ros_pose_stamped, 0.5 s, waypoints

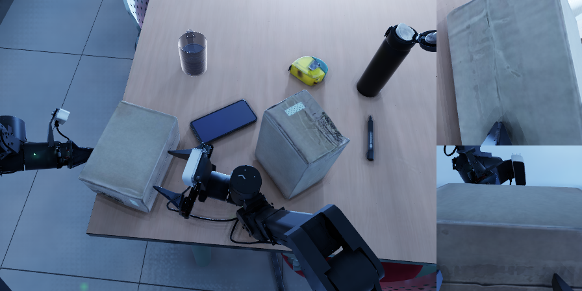R 371 156 77, 16 99 2, 99 -16 0, 84. L 390 321 74, 40 -82 -41, -29 -54 79, 0. Camera 100 9 758, 46 6 -89, 15 -99 1
right_pose: {position: {x: 0.3714, y: 0.1561, z: 0.0775}, orientation: {x: -0.531, y: -0.454, z: -0.545, w: 0.463}}
right_gripper: {position: 0.0843}
left_pose: {position: {x: 0.3905, y: 0.3210, z: 0.0736}, orientation: {x: 0.840, y: -0.025, z: 0.254, w: 0.479}}
left_gripper: {position: 0.0000}

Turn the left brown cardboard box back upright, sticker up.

right_pose: {position: {x: 0.3658, y: 0.1563, z: 0.1332}, orientation: {x: -0.625, y: -0.307, z: -0.406, w: 0.591}}
right_gripper: {position: 0.0838}
left_pose: {position: {x: 0.3916, y: 0.2964, z: 0.1407}, orientation: {x: 0.820, y: -0.025, z: 0.244, w: 0.516}}
